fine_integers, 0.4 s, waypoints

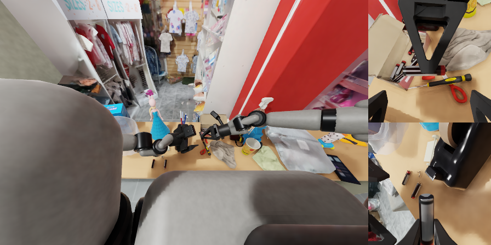R 384 -43 156, 8 83 -55, 43 -53 -74, 11. L 363 9 173, 38 -82 -43, -91 -24 -35, 75. Base. Camera 61 60 592, 70 0 -72, 0 -100 0
38363,-4266,15605,-21286,-4326,-3357,1142,36280,905,17255,17092,-16375,13982,7502,0,0,0

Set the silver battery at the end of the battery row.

38387,-4258,15583,-21285,-4420,-3436,816,36403,615,17355,17116,-16419,14010,7590,-95,-88,-3
